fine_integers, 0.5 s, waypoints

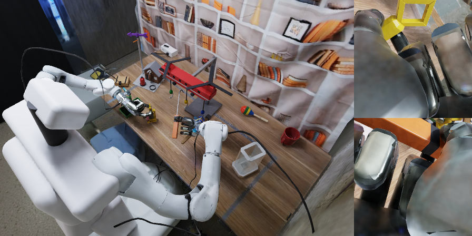R 432 -50 238, -44 88 -18, -37 1 93, 14, tips -39 -150 239, -39 -172 240, -18 -139 143, 9 -133 147, 29 -139 138. L 433 176 124, 85 -50 -18, -50 -86 0, 14, tips -11 162 229, -13 184 229, 1 151 133, 23 148 131, 42 154 122. Camera -56 -562 1185, 42 43 -80, 72 -70 0
43184,-5000,23819,9090,-21749,-19525,1352,-3904,-14961,23927,-3921,-17179,23970,-1778,-13855,14320,939,-13333,14744,2911,-13856,13836,43268,17624,12358,21127,-5722,17548,1390,-1099,16198,22948,-1261,18361,22890,116,15067,13303,2278,14772,13135,4174,15385,12210

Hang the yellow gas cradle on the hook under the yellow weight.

43149,-4963,23773,9092,-21745,-19519,0,-3909,-14948,23934,-3914,-17157,23962,-1778,-13856,14320,935,-13342,14730,2911,-13856,13836,43325,17612,12656,21113,-5718,17563,0,-1099,16197,22949,-1259,18360,22889,115,15068,13302,2278,14772,13135,4173,15385,12210
